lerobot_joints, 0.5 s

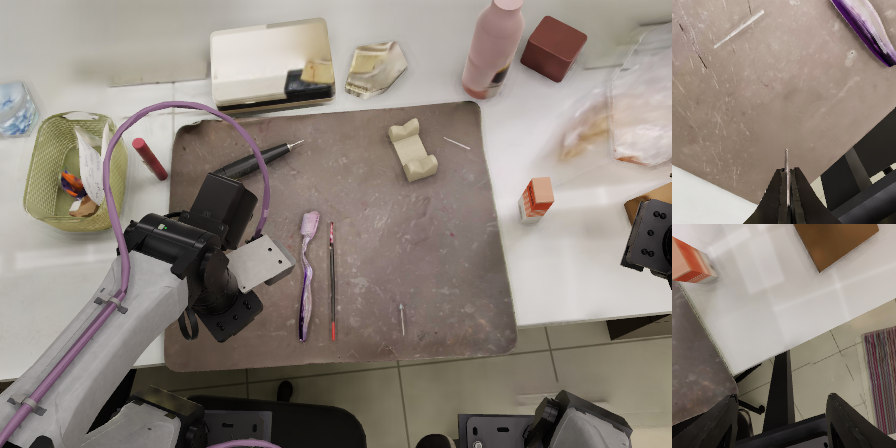R joints -25 66 66 -76 -1 -5, 199 -318 214, 23 -8 -97, -34 -94 0, 46. L joints -19 69 41 -61 0 30, 165 172 88, 1 0 -100, -76 -65 -1, 1. Camera -3 -5 861, 34 5 -94, 2 -100 -5
{"right_j1.pos": -25.2, "right_j2.pos": 66.4, "right_j3.pos": 66.3, "right_j4.pos": -76.1, "right_j5.pos": -1.4, "right_j6.pos": -5.0, "right_grip.pos": 51, "left_j1.pos": -19.1, "left_j2.pos": 69.4, "left_j3.pos": 40.9, "left_j4.pos": -60.7, "left_j5.pos": -0.2, "left_j6.pos": 29.8, "left_grip.pos": 1}

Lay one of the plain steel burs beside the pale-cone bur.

{"right_j1.pos": -25.2, "right_j2.pos": 66.4, "right_j3.pos": 66.3, "right_j4.pos": -76.1, "right_j5.pos": -1.4, "right_j6.pos": -5.0, "right_grip.pos": 51, "left_j1.pos": -53.3, "left_j2.pos": 94.0, "left_j3.pos": 61.3, "left_j4.pos": -57.5, "left_j5.pos": -0.2, "left_j6.pos": -39.5, "left_grip.pos": 0}
